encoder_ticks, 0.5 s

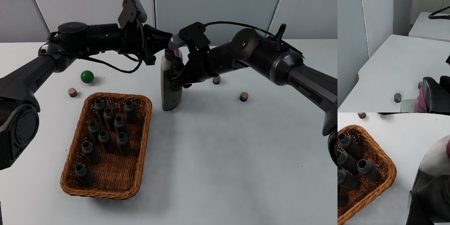R joints 23 117 -91 38 38 -45, 450 -13 181, 36 59 -72, 71 -68 -20, 30. L joints -13 129 -105 89 -57 -74, 503 7 249, 33 -90 -28, -94 -35 3, 9. Camera 3 2 696, 55 1 -84, 0 -100 -1
2312,3379,1017,2482,2483,1541,30,1894,3512,855,3056,1398,1203,9

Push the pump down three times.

2312,3379,1017,2482,2483,1541,18,1895,3491,819,3087,1393,1158,9
